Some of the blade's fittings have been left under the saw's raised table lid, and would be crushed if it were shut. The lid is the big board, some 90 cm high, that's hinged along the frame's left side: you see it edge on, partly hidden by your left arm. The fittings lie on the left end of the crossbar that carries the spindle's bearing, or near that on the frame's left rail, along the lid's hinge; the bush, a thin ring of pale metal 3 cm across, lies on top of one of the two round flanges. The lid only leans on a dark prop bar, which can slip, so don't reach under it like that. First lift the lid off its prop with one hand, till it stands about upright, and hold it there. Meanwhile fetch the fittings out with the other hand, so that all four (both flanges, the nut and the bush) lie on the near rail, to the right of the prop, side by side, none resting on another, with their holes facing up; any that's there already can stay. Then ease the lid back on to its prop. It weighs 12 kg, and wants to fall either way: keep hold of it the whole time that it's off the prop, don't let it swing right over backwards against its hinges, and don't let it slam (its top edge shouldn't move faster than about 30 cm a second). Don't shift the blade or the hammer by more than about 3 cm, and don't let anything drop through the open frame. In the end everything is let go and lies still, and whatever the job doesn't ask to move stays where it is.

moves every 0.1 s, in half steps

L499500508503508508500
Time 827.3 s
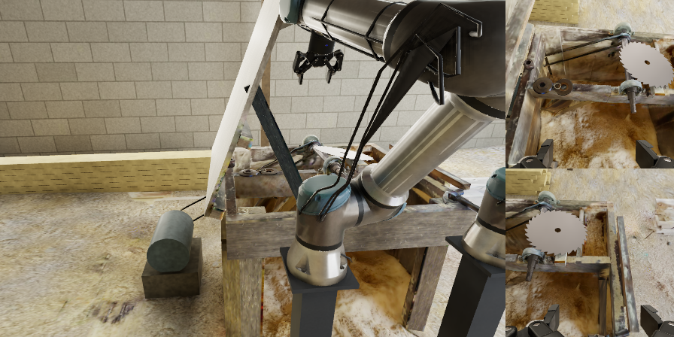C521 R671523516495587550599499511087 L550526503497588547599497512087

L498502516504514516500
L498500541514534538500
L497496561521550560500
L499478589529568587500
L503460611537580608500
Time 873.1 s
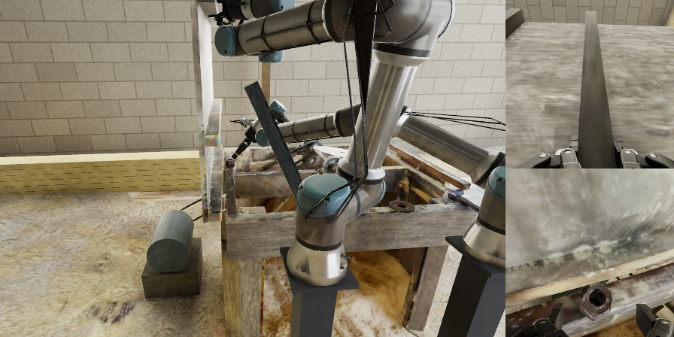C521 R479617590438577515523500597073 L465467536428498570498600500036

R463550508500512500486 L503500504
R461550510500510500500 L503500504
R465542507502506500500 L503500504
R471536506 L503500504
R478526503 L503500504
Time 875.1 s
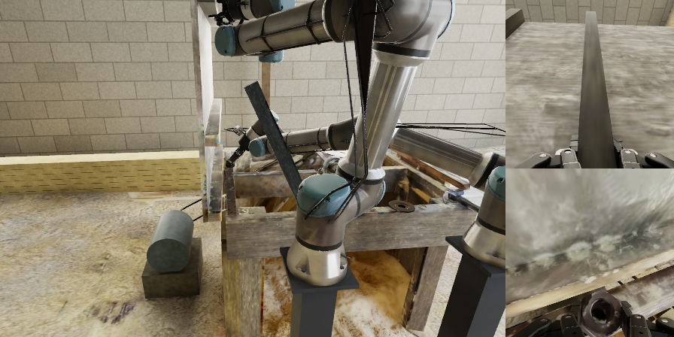C521 R473626592438577518528500596045 L465467536428498570498600500036

R500492502500500500460 L503500504
R500494502500500500460 L503500504
R498494502 L503500504
R498496500 L503500504
R500498500 L503500504
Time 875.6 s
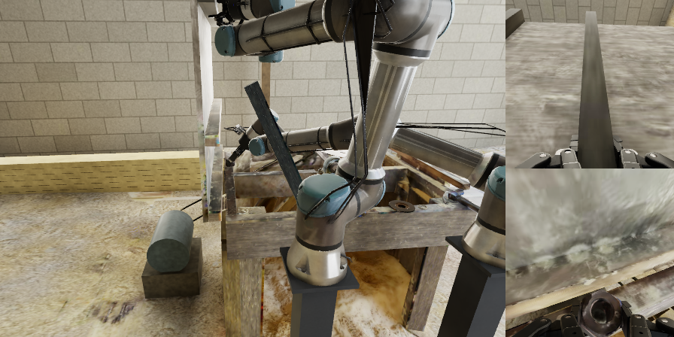C521 R473625592438577518528500596045 L465467536428498570498600500036

L503500504
L503500504
L503500504
L503500504
L503500504
L503500504
L503500504
L503500504
L503500504
R504490499 L503500504
R510480497 L503500504
R527454490 L503500504
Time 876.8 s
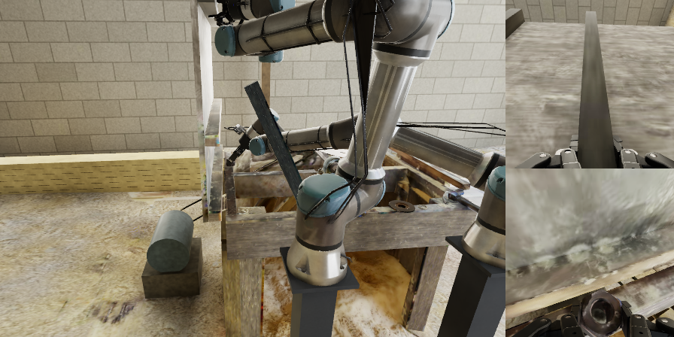C521 R474624592438577518528500596045 L465467536428498570498600500036

R542430486 L503500504
R573416463500498500490 L503500504
R601410442500496500490 L503500504
R629430414500492500490 L503500504
R649450390500490500490 L503500504
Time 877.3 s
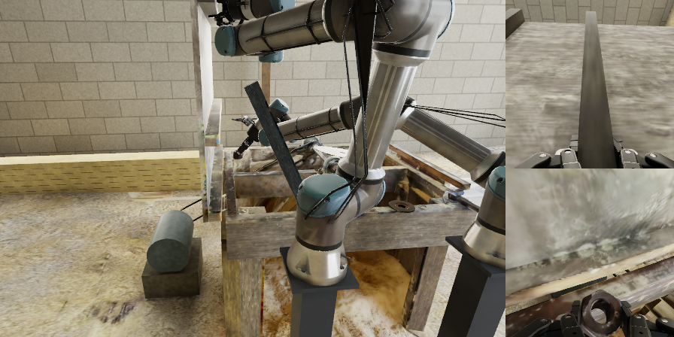C521 R485613585438577517526499596045 L465467536428498570498600500036

R661472375500488500490 L503500504
R670484365500486500490 L503500504
R673492361500486500490 L503500504
R675494358500486500490 L503500504
R674496356500486500490 L503500504
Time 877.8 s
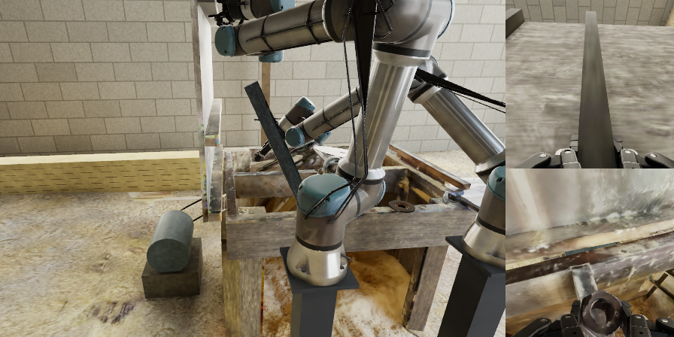C521 R510610566437577513520499598045 L465467536428498570498600500036

R674496356500486500490 L503500504
R673498357500486500490 L503500504
R673498357500484500490 L503500504
R673498357500484500490 L503500504
R673498359500484500490 L503500504
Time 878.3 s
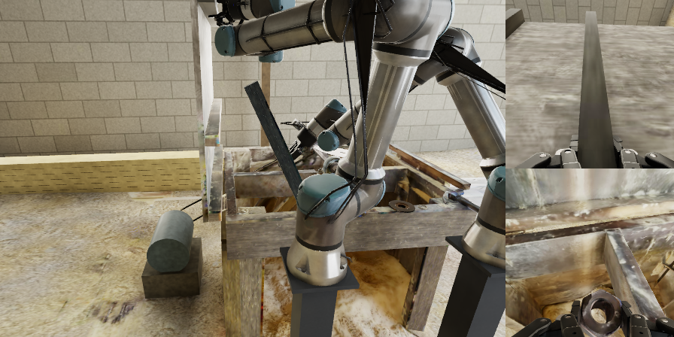C521 R536609544436577508512499599045 L465467536428498570498600500036

R673498359500486500490 L503500504
R673498359498486500490 L503500504
R673498357498486500490 L503500504
R673498357500486500490 L503500504
R673498357500486500490 L503500504
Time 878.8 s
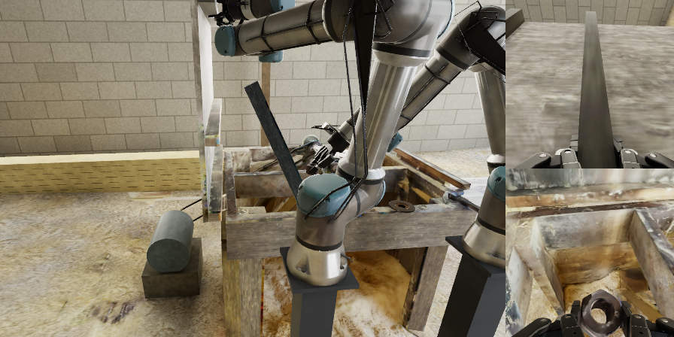C521 R562608523436577503504500600045 L465467536428498570498600500036

R673498359500486500490 L503500504
R671498359500486500490 L503500504
R671498359500486500490 L503500504
R671498359500484500490 L503500504
R671498357500484500490 L503500504
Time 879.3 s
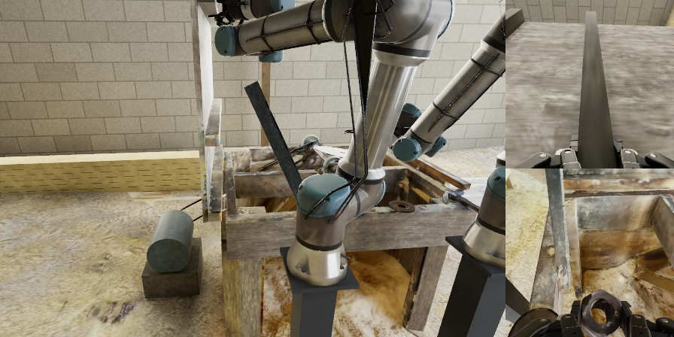C521 R588607502435576499497499600045 L465467536428498570498600500036

R658514369500486500490 L503500504
R644526379498488500490 L503500504
R609560407498490498490 L503500504
R581588431498494498490 L503500504
R550594456 L503500504
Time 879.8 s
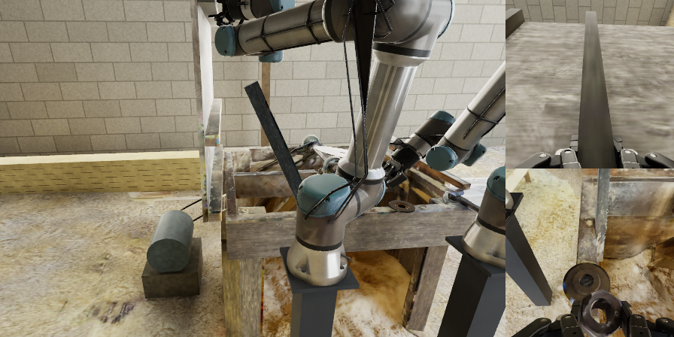C521 R607613486436576494491500600045 L465467536428498570498600500036

R530592473 L503500504
R516572485 L503500504
R509556493 L503500504
R503538495 L503500504
R502524498 L503500504
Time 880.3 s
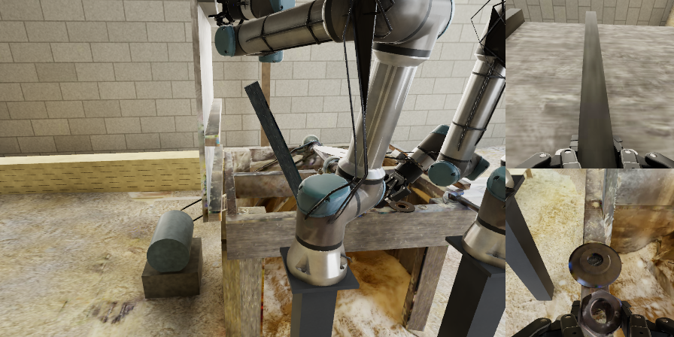C521 R610623483436577494490500600045 L465467536428498570498600500036

R502516498 L503500504
R502510500 L503500504
R502506500 L503500504
L503500504
L503500504
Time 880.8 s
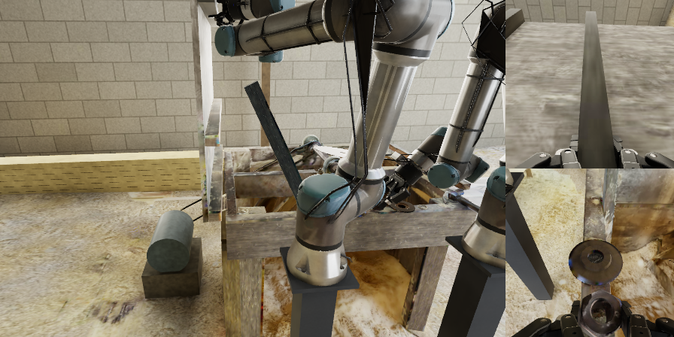C521 R610625483436577494490500600045 L465467536428498570498600500036

L503500504
L503500504
L503500504
L503500504
R498498500500500500540 L503500504
R498498500500500500540 L503500504
R498486500502500500540 L503500504
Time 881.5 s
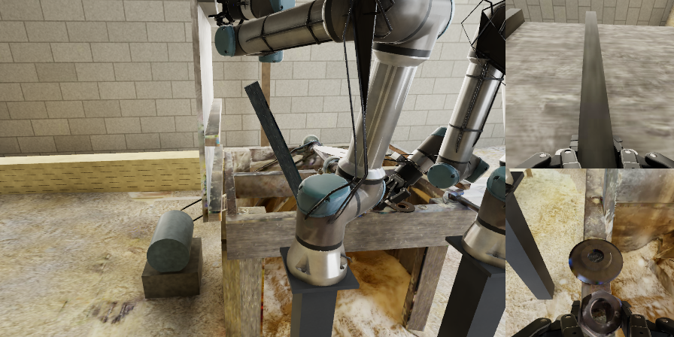C521 R610625483436577494490500600045 L465467536428498570498600500036

R498476500502500502540 L503500504
R500446500502500500540 L505500503
R504422499500500500528 L509500505
R521398503501500494513 L517500506
R539384504500500490500 L525500506498500502490
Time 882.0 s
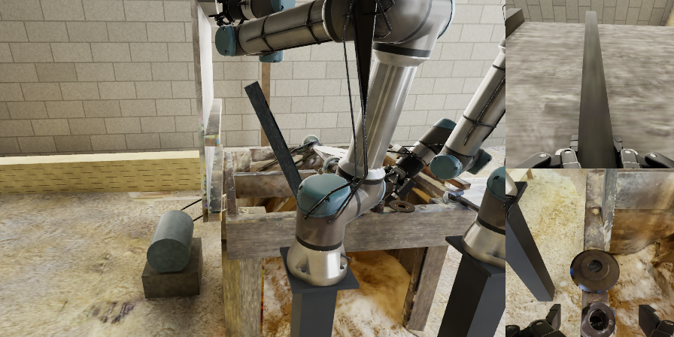C521 R611616484437577494490500600085 L465467536428498569498600500036

R568392508501502482500 L537500506499500506490
R593402510502502473500 L550500509499502508490
R613416513503502469500 L564500509498502510490
R626426515503502465500 L574500509498502512490
R634434516503502463500 L587502511498502514490
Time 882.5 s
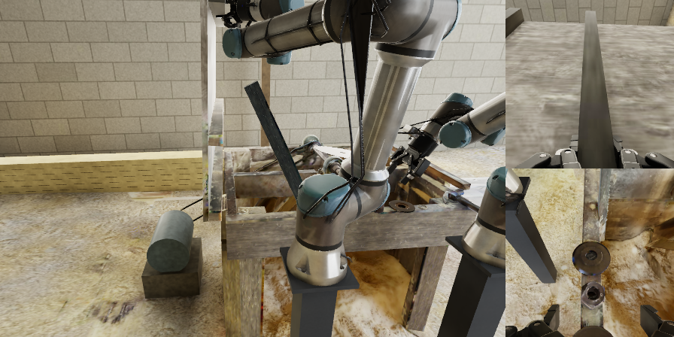C521 R624602486447585495491500600087 L473467537428496569494600499036

R636436516503502463500 L595504512498502516490
R638438516502504461500 L601506511499500518490
R638438516502504461500 L605508512499500518490
R632442516503504463500 L609512512499500518490
R628444515503502465500 L609514512499500518490
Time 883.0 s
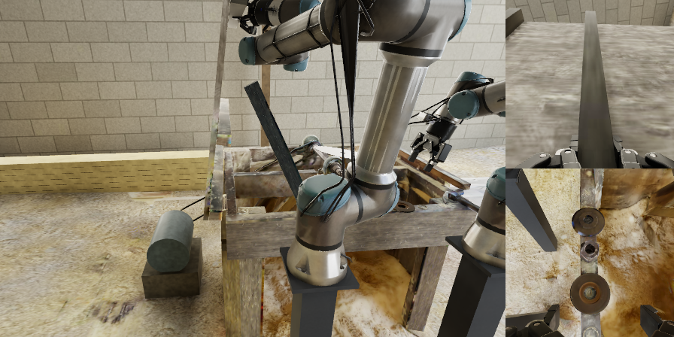C521 R644593489465594497493500600087 L487468538429490570485599498036

R603456513502502471500 L609516512499500518490
R580466510503500477500 L607516510499502518490
R554478506502500486500 L603518511499500518490
R533486503501500492500 L597520510498500516490
R519492503 L590520509498500516490
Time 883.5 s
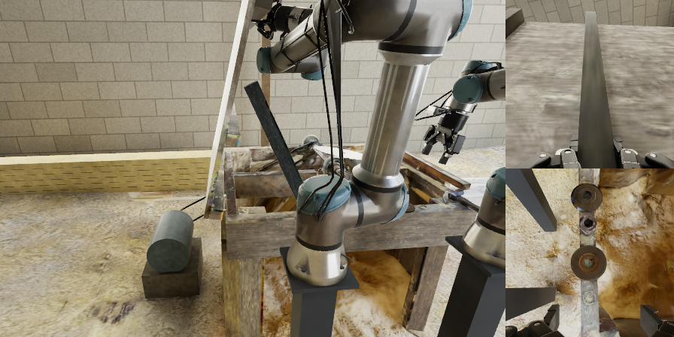C521 R655588490475597499493500600087 L503470540430484570475597498036

R510496502 L584520508498500514490
R506498501 L576518507498500514490
L570518506498500512490
L561516505500500510490
L555516504500500510490
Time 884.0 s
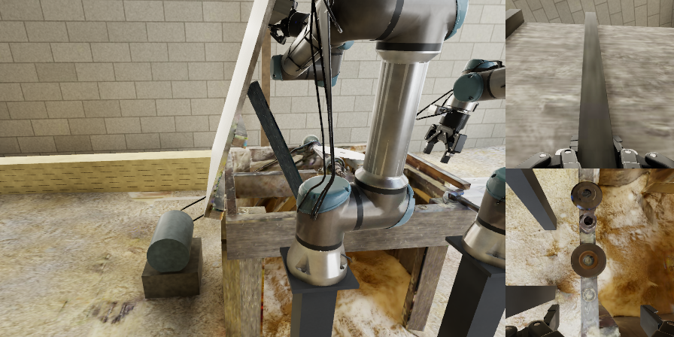C521 R656587490475597499493500600087 L515473541432480570468595497036

L547514503499500508490
L541512502499500508490
L533510501499498506490
L526508500
L518506499
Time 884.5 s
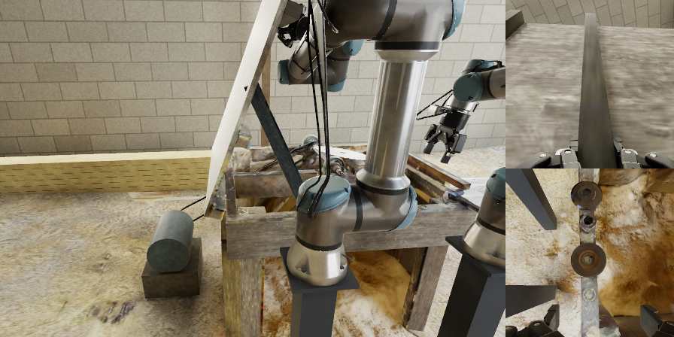C521 R656587490475597498493500600087 L521475542433478571465593496036

L512504498500498502490
L506502499
hold
hold
hold
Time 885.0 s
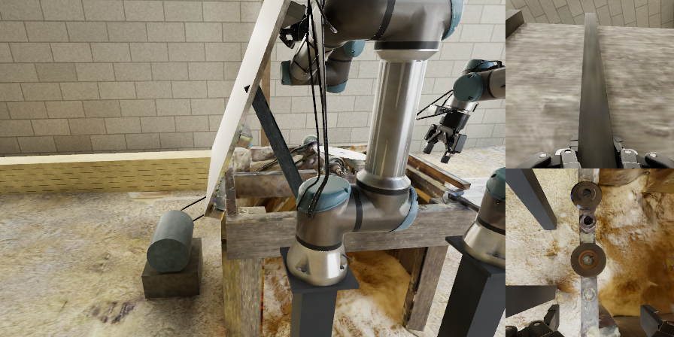C521 R656587490475597499493500600087 L522476542433477571464593496036

hold
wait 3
L498498498502498500540
L500498498502498500540
L500498498500498500540
L500498498500498500540
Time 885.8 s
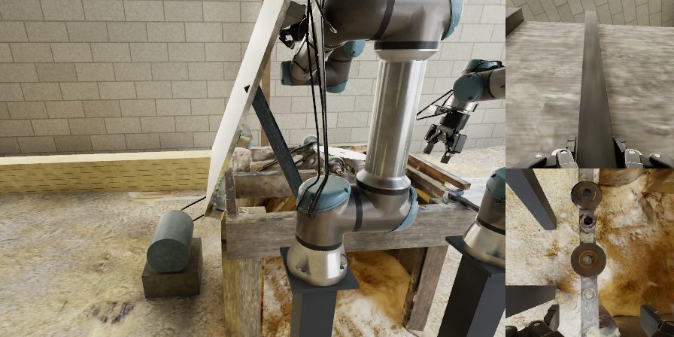C521 R656587490475597499493500600087 L522475542433477570464593496051

L512504498500500500540
L524508496500500500529
L555522492500500500513
L583532485500500500512
L614544481500500500507
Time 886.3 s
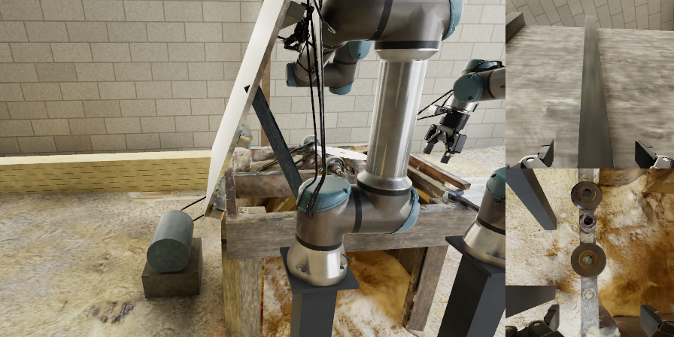C521 R656587490475597499493500600087 L528477541433477570464593496087

L638552475
L644556474
L646556474
L618548478
L592538482
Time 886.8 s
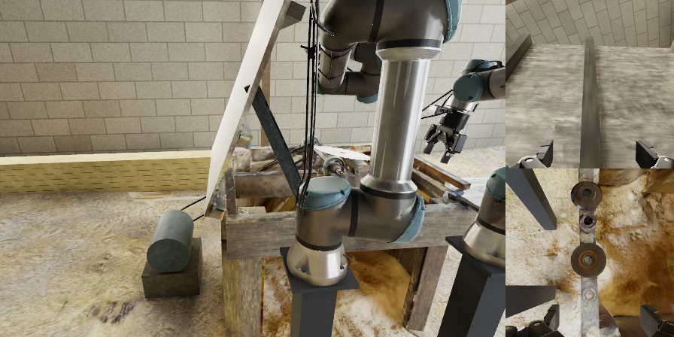C521 R656587490475597499493500600087 L548485537433477570464593496088

L561526489
L539516492
L522508497
L512504498
L506502499
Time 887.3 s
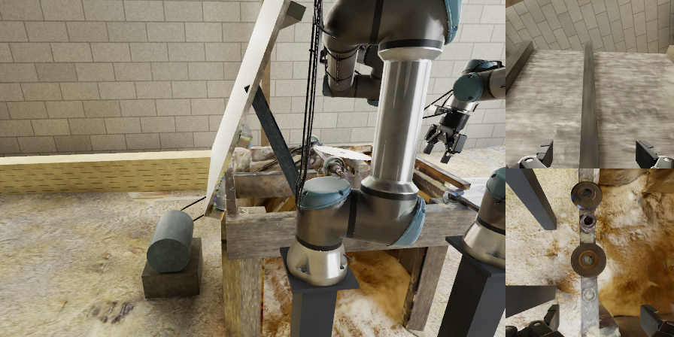C521 R656587490475597499493500600087 L554488536432477570464593496088

hold
hold
hold
hold
hold
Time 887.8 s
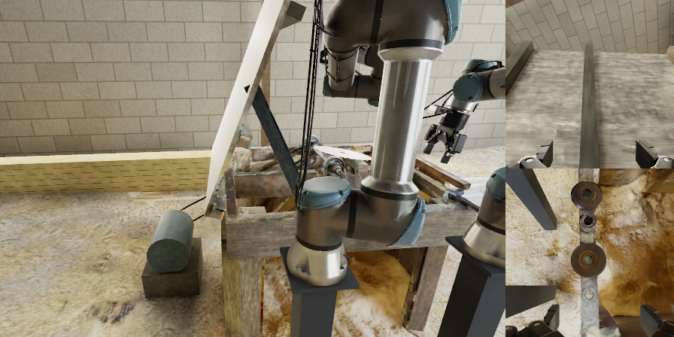C521 R656587490475597499493500600087 L554488536433477570464593496088

hold
hold
hold
hold
hold
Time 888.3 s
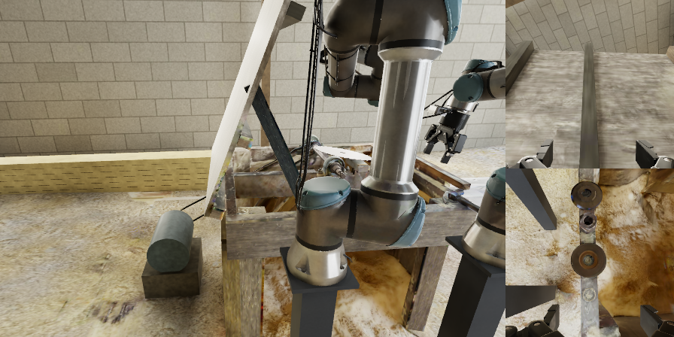C521 R656587490475597499493500600087 L554488536433477570464593496088

hold
hold
hold
hold
hold
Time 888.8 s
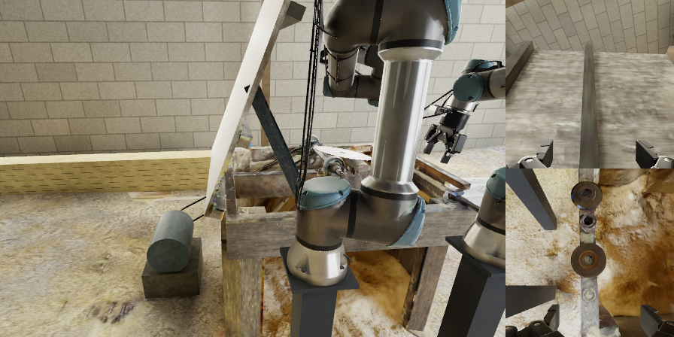C521 R656587490475597499493500600087 L554488536433477570464593496088

done
